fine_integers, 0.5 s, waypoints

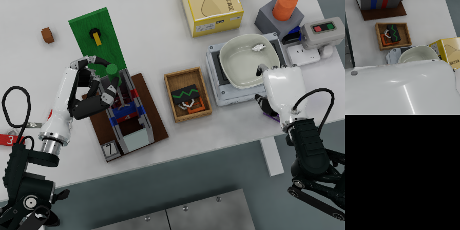R 442 -287 203, 47 45 -76, 88 -25 40, 41, tips -27 120 161, -31 181 177, -33 125 126, -53 131 115, -72 137 105. L 480 14 374, 18 -98 11, 98 18 -1, 20, tips 30 120 194, 31 178 204, 39 130 153, 60 135 147, 81 139 140. Camera 155 -14 1118, 28 -7 -96, -25 -97 0
44236,-28658,20332,-22049,-19040,-10790,4088,-2712,11996,16056,-3118,18117,17741,-3346,12536,12576,-5280,13084,11493,-7245,13688,10527,48048,1449,37448,9941,12124,-11266,1959,2972,12022,19357,3123,17771,20399,3850,13006,15280,6018,13530,14678,8142,13927,14032

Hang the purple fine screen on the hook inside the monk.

37618,-39404,7850,-23711,-10577,-11102,4756,-2712,11996,16056,-3108,18166,17738,-3346,12536,12575,-5280,13084,11493,-7245,13688,10526,48047,1448,37446,9956,12104,-11267,0,2952,11965,19367,3124,17740,20395,3850,13006,15280,6018,13530,14678,8142,13927,14032
